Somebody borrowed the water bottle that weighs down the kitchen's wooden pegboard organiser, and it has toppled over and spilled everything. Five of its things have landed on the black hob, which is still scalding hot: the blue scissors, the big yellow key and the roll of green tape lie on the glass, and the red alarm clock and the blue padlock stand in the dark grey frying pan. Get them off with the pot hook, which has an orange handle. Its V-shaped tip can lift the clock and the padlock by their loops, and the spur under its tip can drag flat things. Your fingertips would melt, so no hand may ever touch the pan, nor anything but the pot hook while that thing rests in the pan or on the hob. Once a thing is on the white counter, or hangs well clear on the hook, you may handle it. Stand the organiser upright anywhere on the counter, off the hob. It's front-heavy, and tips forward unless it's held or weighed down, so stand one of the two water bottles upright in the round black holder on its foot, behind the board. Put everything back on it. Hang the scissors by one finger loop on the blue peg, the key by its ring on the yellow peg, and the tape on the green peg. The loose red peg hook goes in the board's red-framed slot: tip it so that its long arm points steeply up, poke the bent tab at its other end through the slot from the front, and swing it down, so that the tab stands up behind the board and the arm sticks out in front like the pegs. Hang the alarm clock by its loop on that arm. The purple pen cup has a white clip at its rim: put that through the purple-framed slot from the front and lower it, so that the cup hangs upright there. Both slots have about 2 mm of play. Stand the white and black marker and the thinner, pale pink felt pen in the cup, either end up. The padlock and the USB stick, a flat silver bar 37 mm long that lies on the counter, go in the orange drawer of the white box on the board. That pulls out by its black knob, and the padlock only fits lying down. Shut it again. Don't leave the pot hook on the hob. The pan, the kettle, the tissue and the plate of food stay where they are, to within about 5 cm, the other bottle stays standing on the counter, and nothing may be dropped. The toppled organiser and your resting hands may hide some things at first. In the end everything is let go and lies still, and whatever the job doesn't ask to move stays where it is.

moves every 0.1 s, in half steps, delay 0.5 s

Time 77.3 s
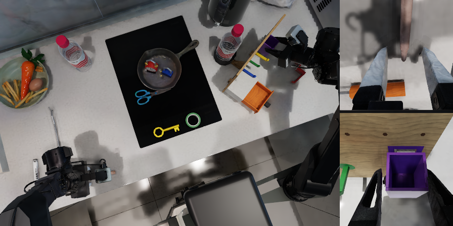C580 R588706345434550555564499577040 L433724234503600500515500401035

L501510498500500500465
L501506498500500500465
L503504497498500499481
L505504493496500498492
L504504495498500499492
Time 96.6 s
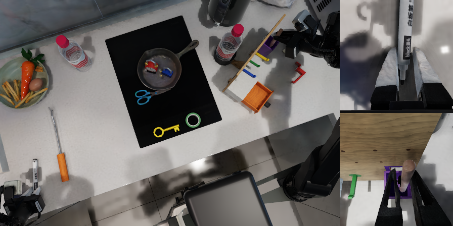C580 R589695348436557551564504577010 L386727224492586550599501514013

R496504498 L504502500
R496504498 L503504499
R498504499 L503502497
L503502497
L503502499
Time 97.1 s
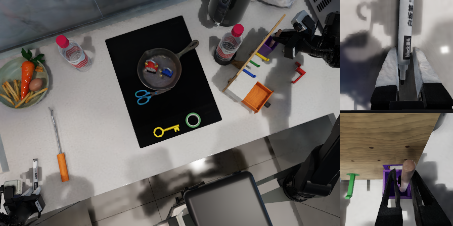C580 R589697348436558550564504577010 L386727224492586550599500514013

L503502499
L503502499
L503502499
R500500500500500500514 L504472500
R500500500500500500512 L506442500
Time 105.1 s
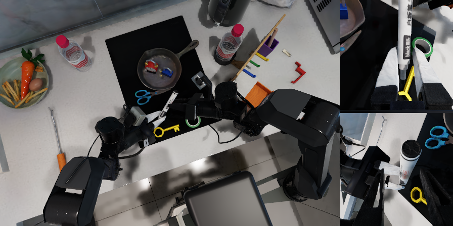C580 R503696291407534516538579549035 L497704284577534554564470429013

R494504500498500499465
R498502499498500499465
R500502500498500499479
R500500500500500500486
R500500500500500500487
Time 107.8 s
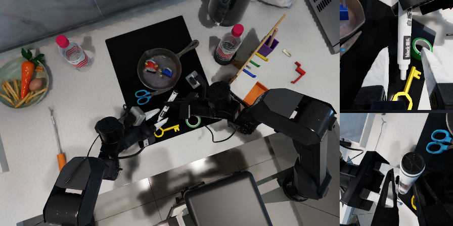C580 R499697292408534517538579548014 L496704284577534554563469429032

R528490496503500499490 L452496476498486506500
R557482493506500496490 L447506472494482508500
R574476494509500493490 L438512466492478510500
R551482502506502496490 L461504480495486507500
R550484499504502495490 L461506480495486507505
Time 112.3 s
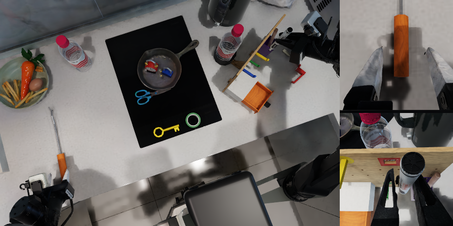C580 R583676338432551552563504577014 L410714238482572567597499526046

R508500516
R508500512501500498490
R506500507
hold
hold
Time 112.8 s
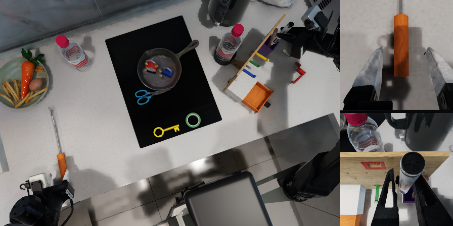C580 R584677342433551554563502577014 L410714237482572567597499526046

hold
hold
R504506502
R504512502
R504518502
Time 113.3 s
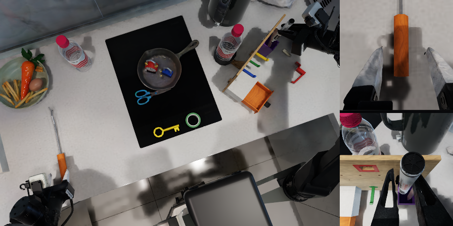C580 R585677344433551554563501578014 L410714237482572567597499526046

R504516502
R503512499
R503512499
R500514500
R500518500
R500518500
R501514498
R501514498
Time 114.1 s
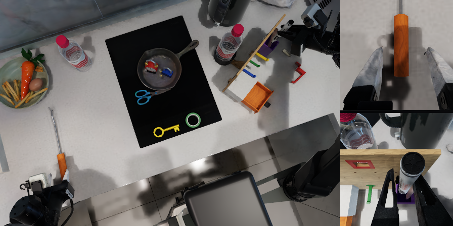C580 R586680345433551554563501577014 L410714237482572567597499526046

R500516500
R500518500
R498520499
R498518499
R499514497
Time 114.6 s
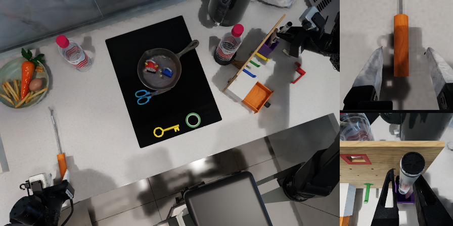C580 R586683345433551554563500577014 L410714237482572567597499526046

R497514497
R496516498499500497490
R496518498
R496518498
R498518499499500497490
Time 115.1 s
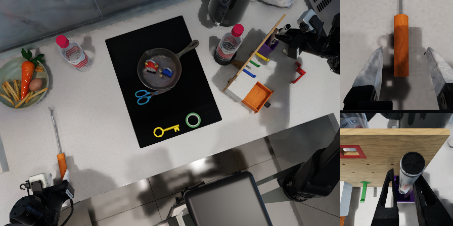C580 R587686345434551555563500577014 L410714237482572567597499526046

R496518498
R496512498
R496514498496500498490
R497516501495500496490
R496518500
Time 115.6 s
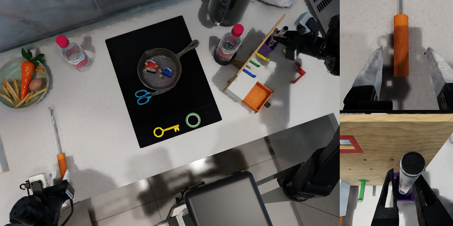C580 R587690345435552555564500577014 L410714237482572567597499526046

R496516500497500497490
R496516498495500496490
R496516500495498496490
R496512500
R496506500
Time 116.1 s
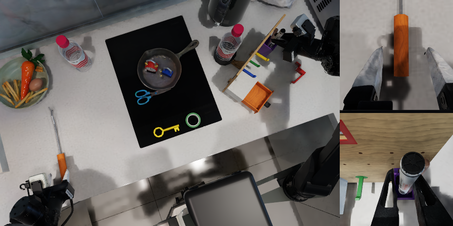C580 R587694345436555554564500577014 L410714237482572567597499526046

hold
hold
hold
hold
hold
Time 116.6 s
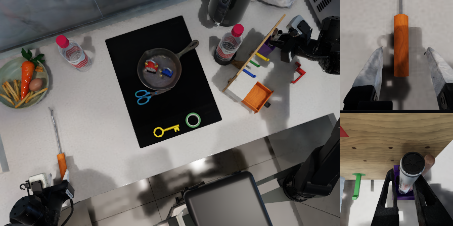C580 R586697345437558552564500577014 L410714237482572567597499526046

hold
R500500500500500500514 L498524506
R500500500500500500512 L497550514
R500500500500500500508 L500566511
L502566510494500493500
L502550512495500496500
L498536514
R523494481 L499520513501500498460
R546488463 L500508506501500498460
R554488464 L502504501498500499469
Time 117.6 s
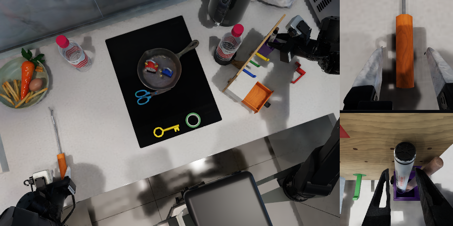C580 R586697345437558552564500577025 L409722240482571568597501526046

R558502474494506493500 L502504501498500499478
R566520482489508489500 L502504501499500497478
R548514489492508492500 L502504501499500497478
R543526505489508489507 L500504500
R547542513485508483507 L501504498
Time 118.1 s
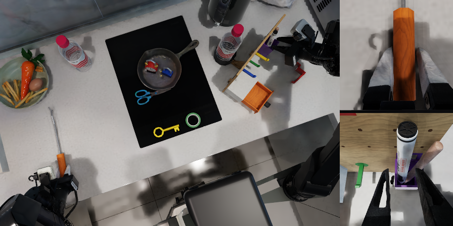C580 R590696341437559551563500578025 L409727242482572567597500526023

R548548515485510485500 L503504499
R531530508490506492500 L501504498
R525522508492504492505 L503504499
R525522508491506490505 L502504496
R525520508493506491500 L503504497
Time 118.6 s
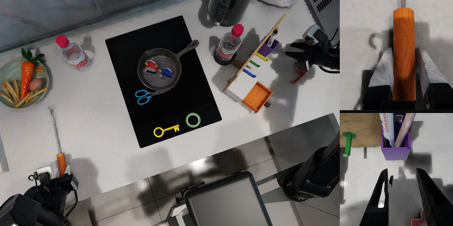C580 R602701338445568549567500575029 L408727242482572567597500525023

R522518505493504495500 L501504498
R519514506495504496500
R517512505496504494500 L502504496
R514510503 L502504496
R512510503497502497500 L502504496
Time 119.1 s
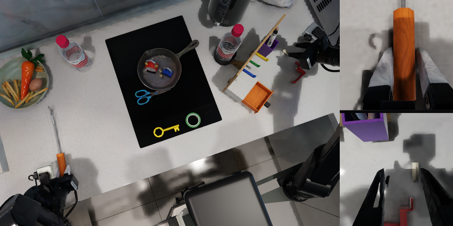C580 R609708340455577545571500571035 L408727242482572567597500525022

R514510503495502496500 L501504498
R512508503 L501504498
R507504503 L502504496
R506502500 L502504496
R504500500 L502504496
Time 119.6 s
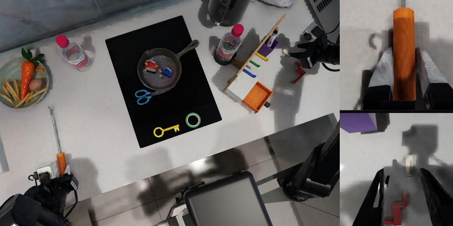C580 R613712341459580543572500569035 L408727242482572567597500525022

R504498500 L501504498
R504498502 L501504498
L502504496
L502504496
L502504496
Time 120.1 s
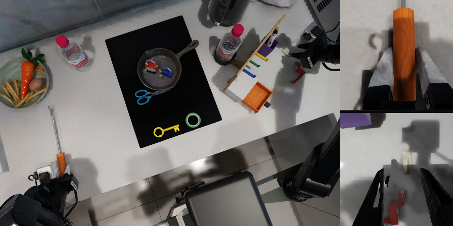C580 R614713342460582542572500569035 L408727242482572567597500525022

L501504498
L501504498
R501520503500498500500 L503474499
R500542506500494500500 L503444499
R498546506 L500432500
R496540505498496499500 L505418519505506509490
R492534508 L516414530504510510490
R492530508500494500500 L520416534504512510490
R491524507 L530420538504516510490
R491520507 L538426539500518511490
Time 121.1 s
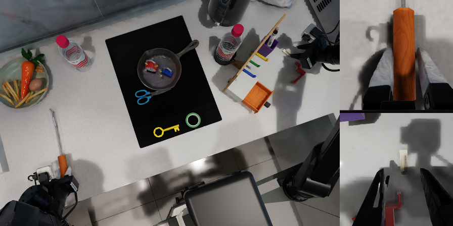C580 R616718342460582541572500570035 L411724240486576563596497526022

R488516508 L546428541499518508490
R492510508 L528444533503512508490
R494504504500500500465 L531450534504514506490
R496504500500500500465 L544452535496516505490
R496504500500500500479 L554444542496520505490
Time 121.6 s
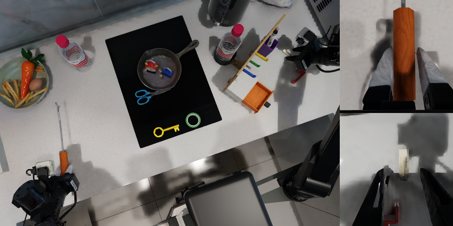C580 R615725344459583539569500572035 L417712243490580559598499519022

R496502498500500500490 L532452537504514506490
R496502500499500502490 L536460534502512505490
R498502499499500502490 L546462534496516505490
L560454544495520502490
L536464534501512503490
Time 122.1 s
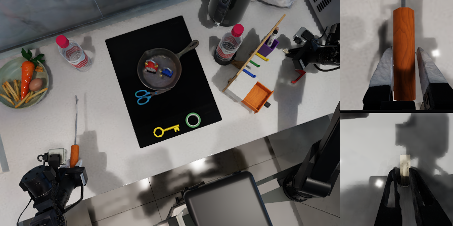C580 R614726345459582540569499572011 L428703249496585552600501505022

L539468536500514500490
L550468536493516501490
L563460547495520502490
L539472536499512502490
L540476534497512501490
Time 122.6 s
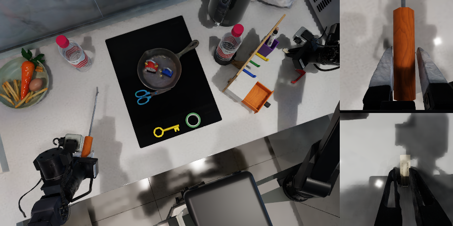C580 R614726345459582540569499572011 L440695255501588547600504492022

L551476534493516501490
L567470547494520500490
L542480535498512499490
L540488534498512499490
L544492531496512500490
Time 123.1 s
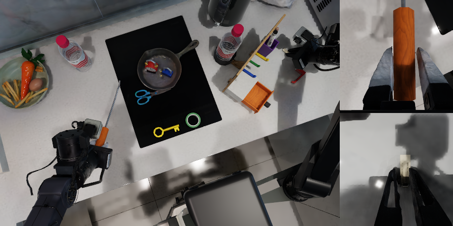C580 R614726345459582540569499572011 L451691261505593538598504479022

L549490538497514501490
L539494531497510501490
L530494527500508500490
L521498522501506498490
L516500519
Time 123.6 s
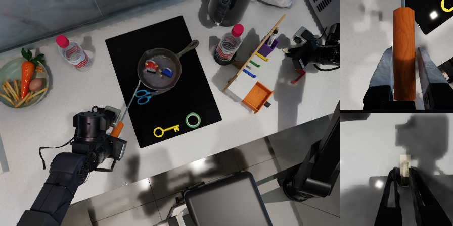C580 R614726345459582540569499572011 L462688266509596528594501466022

L512502518503502499490
L513502516503504499490
L513500516
L513500516504502500490
L511498515503504499490
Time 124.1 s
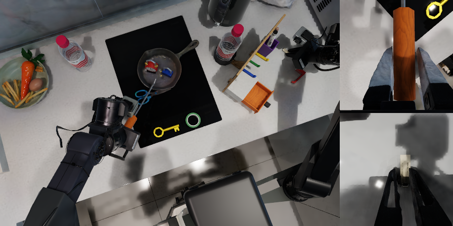C580 R614726345459582540569499572011 L470689271510597521591500459022

L507494514
L503492514506500500490
L502490512507500499490
L500488511507500499490
L498490510507498499490
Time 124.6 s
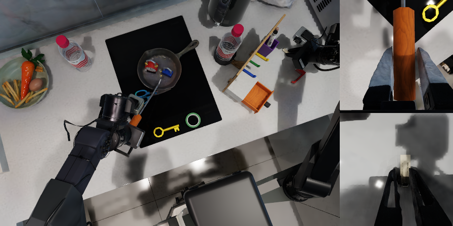C580 R614726345459582540569499572010 L473691272510598519590499457022

L498490510507498499490
L499490508
L498494504
hold
hold
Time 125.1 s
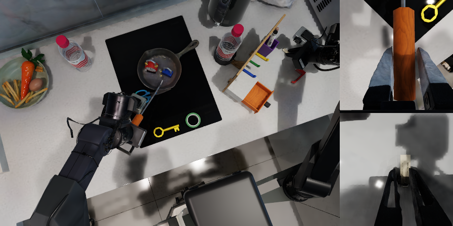C580 R614726345459582540569499572010 L474692272510598518590499456022

hold
hold
hold
R498464499
R499428497
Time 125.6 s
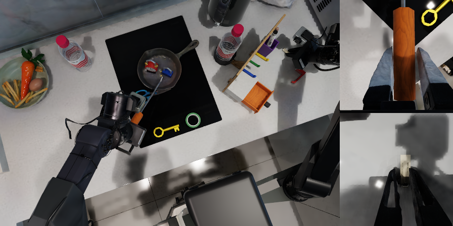C580 R614726345459582540569499572011 L474690273511597520590499456022

R483408482
R471396477510498498490
R453410450507496499490
R443426433
R441446434502494501490
R446456441504494500490
R452464448504496500490
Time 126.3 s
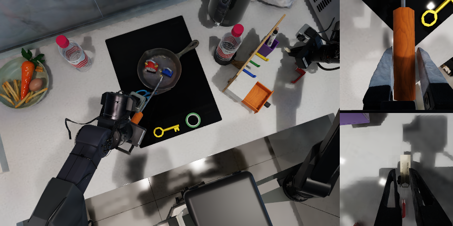C580 R612717342459583538569501572011 L474690274511597521590499456022

R451470445
R449472445504494500490
R449472445504494500490
R449478445504494502490
R449484445504494502490
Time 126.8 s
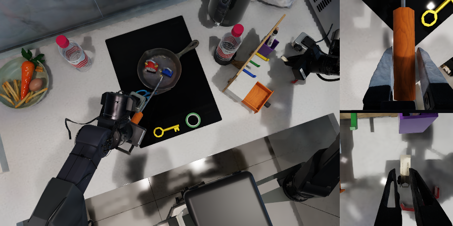C580 R600704327458583538568501573011 L474690274511597521590499456022

R452488448504496500490
R469488466504496500490
R475494472506494502490
R475500477504496502490
R475504472
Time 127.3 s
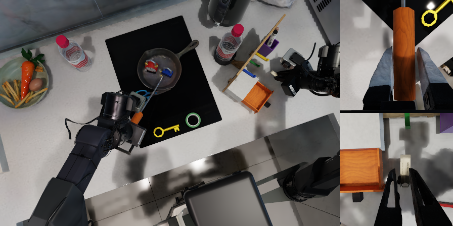C580 R589701314458583536566501575011 L474690274511597521590499456022

R478498480
R483496484
R486496488
R487496488
R487496490
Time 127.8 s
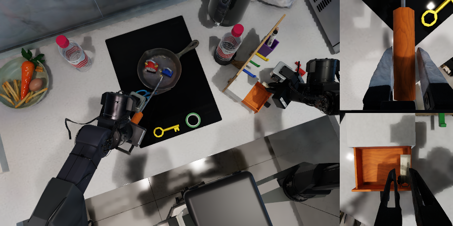C580 R582702305457583536565501576011 L474690274511597521590499456022

R487496490
R489494491506496502490
R493492495
R496492500
R497492503
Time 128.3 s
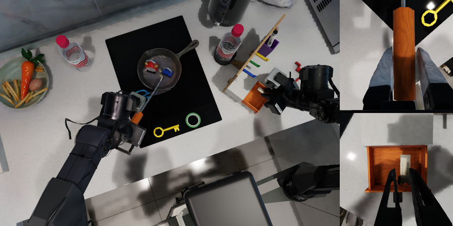C580 R579703301457583535565501576011 L474690274511597521590499456022

R497492503
R496492500
R496490500
R497492501
R499496502
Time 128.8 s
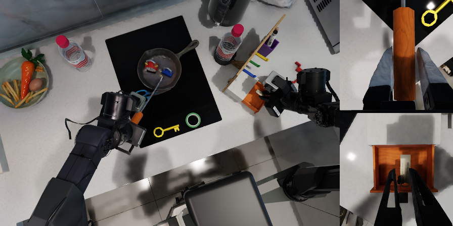C580 R578704300457583536564500577011 L474690274511597521590499456022

hold
hold
R499516502
R497532501
R497546497
R497550497
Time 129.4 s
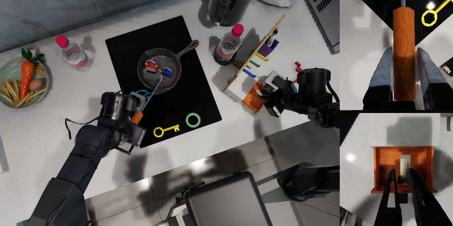C580 R578703300457582537564500577011 L474690274511597521590499456022

R499548497497502501490
R499548497
R500530496497500501514
R500514496496500500511
R501504498498500499507
hold
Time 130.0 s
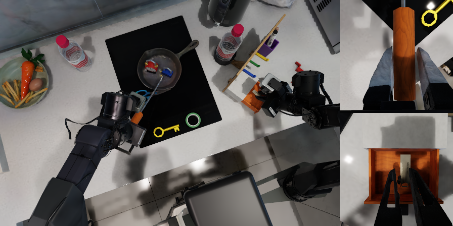C580 R577710301455581538563498577011 L474690274511597521590499456022

hold
hold
R503472497
R506442496
R506420502
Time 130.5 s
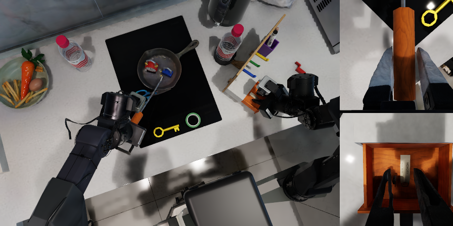C580 R577715301455581537564500577021 L474690274511597521590499456022

R507418503
R505450504
R502480505
hold
hold
hold
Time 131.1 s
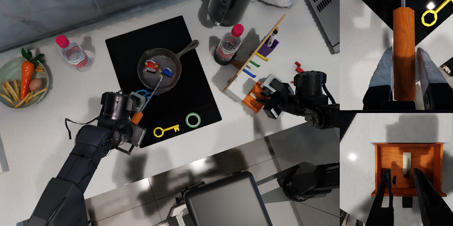C580 R578706299455582535563501577021 L474690274511597521590499456022

R481498483501488509504 L507506514
R460496466501474518500 L513514525
R452496459501470520507 L517520533497500501490
R452496459502470520505 L519522534
R452496459502468522507 L519512532
R451496456502468522505 L516506528
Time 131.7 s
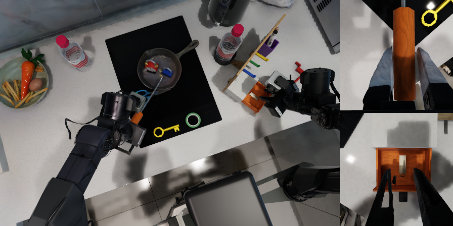C580 R577700299454581537562500578021 L474690274511597521590499456022

R450496458501470520507 L515496526
R450496458501468520505 L513488525
R450496458502468520507 L509486515505500498490
R451498456500468522505 L504486506510498496490
R450496453500468522507 L499466493511500494490
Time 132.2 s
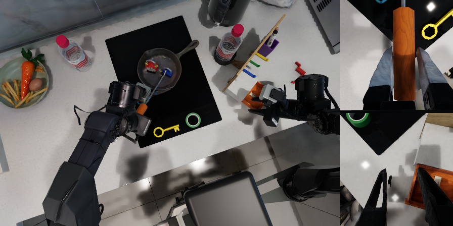C580 R566699290431569523539508592031 L477693281510598520590499456022

R451498456501468520505 L496446490513500495490
R452496454502468520507 L495432491514500493490
R451496456502468522505 L497428492516500493490
R452496454502466522506 L498454495510500496490
R452498454501466520500 L501478498
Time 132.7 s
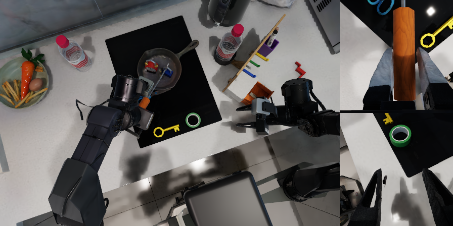C580 R553697280416554503510511599042 L479691284511597523590500456022

R454498459501470518507 L502494501
R462496467501476518505
R468496472501480513500
R481500483501488507500
R484498487501490507505
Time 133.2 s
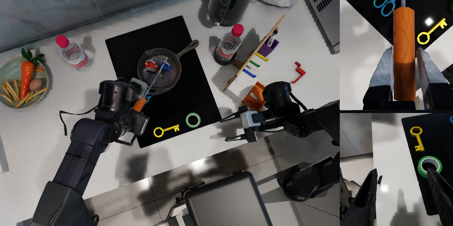C580 R541696269410538479480508598052 L478679282515594531590500457022

R484496487501488509505
R484496487501488507500
R485498489500492504500
R487498490500492506500
R487498488501492507500
